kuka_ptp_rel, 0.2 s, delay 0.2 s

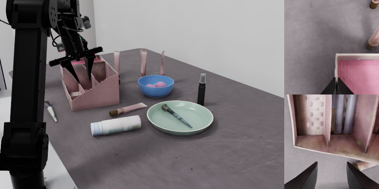R joints 56 118 105 -79 13 -24, 254 -7 109, 15 -14 -98, 97 -16 18, 33. L joints -12 86 54 -18 1 0, 383 223 111, 63 -13 -77, -21 -98 0, 2. Camera -55 -793 415, 52 75 -40, 82 -57 0

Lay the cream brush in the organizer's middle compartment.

R: PTP_REL {A1 4.62, A2 -0.39, A3 -3.46, A4 4.40, A5 -4.24, A6 2.84}
R: GRIP(38.4)
L: GRIP(0.0)
